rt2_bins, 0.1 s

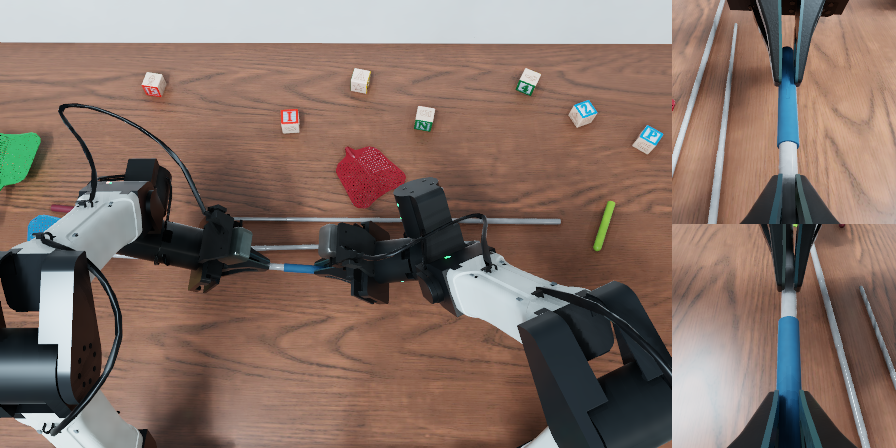R 282 17 107, 7 87 -48, 100 -4 8, 12. L 288 107 112, -5 -87 -49, -100 7 -3, 9. Camera 3 -16 893, 41 2 -91, 1 -100 -2

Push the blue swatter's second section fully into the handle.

0 128 127 127 127 129 127 236 128 129 128 128 128 129 246
